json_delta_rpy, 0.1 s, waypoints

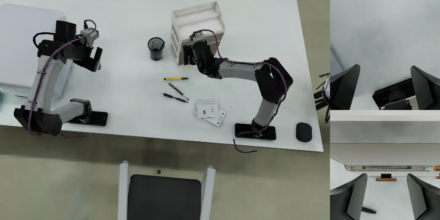R 358 -74 119, 83 33 -45, 37 -93 1, 67. L 199 380 219, 51 -23 -83, -42 -91 0, 86. Camera -301 20 1036, 35 1 -94, 8 -100 2

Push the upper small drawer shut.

{"right": {"position": {"x": 5.2, "y": 4.6, "z": -3.0}, "rotation": {"roll": 0.7, "pitch": -0.9, "yaw": 0.9}, "grip": 0.76}, "left": {"position": {"x": -0.5, "y": -0.2, "z": 0.2}, "rotation": {"roll": -0.1, "pitch": 0.1, "yaw": 0.0}, "grip": 1.00}}
